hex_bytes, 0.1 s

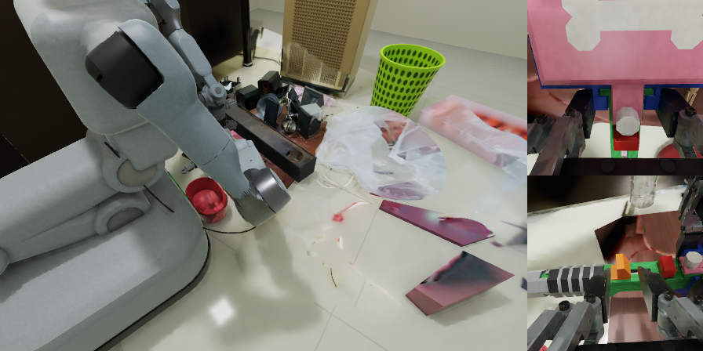R -239 768 857, -55 55 63, 75 -1 66, 28. L -192 815 925, 1 100 2, 66 1 -75, 48. Camera 893, 0 74 68, 100 0 0

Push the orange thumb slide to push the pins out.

800800822800800800B70800800800800800800F2E
